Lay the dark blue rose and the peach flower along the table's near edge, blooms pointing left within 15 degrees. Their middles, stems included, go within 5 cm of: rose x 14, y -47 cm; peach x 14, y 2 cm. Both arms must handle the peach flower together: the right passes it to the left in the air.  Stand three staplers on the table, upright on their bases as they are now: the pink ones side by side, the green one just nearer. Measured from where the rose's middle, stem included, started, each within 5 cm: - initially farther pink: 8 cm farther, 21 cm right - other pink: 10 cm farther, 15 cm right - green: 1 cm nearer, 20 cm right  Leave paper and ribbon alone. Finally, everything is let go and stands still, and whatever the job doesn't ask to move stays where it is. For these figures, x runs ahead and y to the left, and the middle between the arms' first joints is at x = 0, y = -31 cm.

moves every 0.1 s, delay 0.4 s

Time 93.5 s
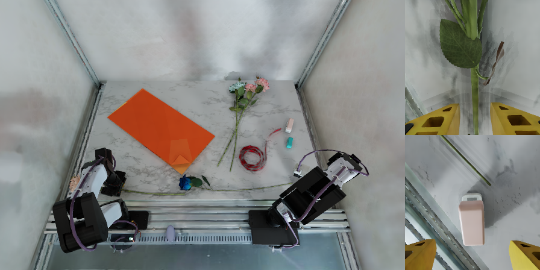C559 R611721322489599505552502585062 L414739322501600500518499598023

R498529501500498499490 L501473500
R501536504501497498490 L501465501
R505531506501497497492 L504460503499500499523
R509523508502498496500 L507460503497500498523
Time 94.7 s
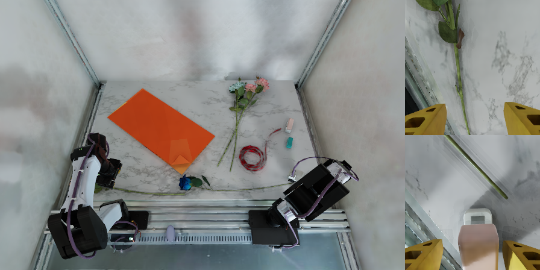C559 R609732321488599504552503586050 L414718328500600504520496598051

R503505503 L506492503498498499500
R502503502 L505492504498498499500
R502502501 L505492505498498499500
L505494503498498499500
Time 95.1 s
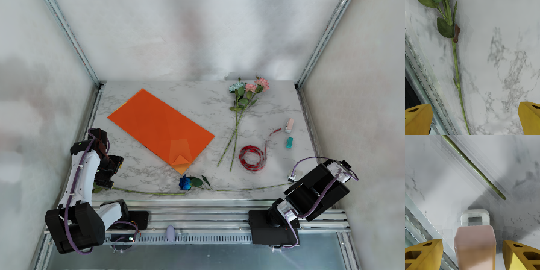C559 R610733321488599505551502586050 L415715329500600502520498598069

L504496502498498499500
L504498500
L504499500
L504499500
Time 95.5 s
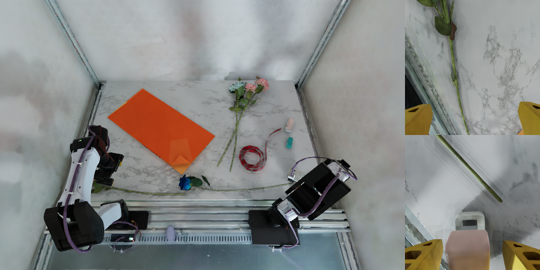C559 R610734322489599505550501587050 L416712331500600502520498598069

L504499501
L503499501
L502499500
hold
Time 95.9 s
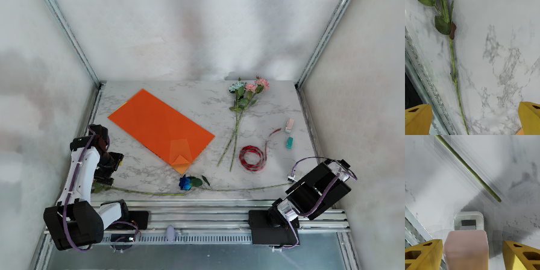C559 R610734322489599505550501587050 L416712331500600501520499598069

hold
hold
hold
hold
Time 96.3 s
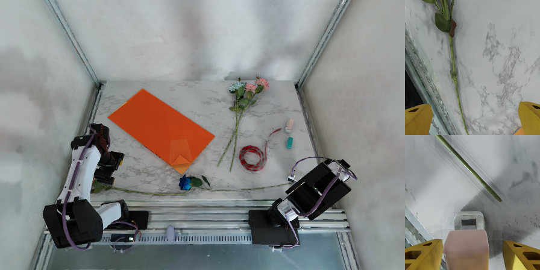C559 R610734322490599505550501587050 L417712331501600500518500598069

R499500500500500501460
R499500500500500501460
R499500500500500500470
R499499500500500500475
R499499500500500500475
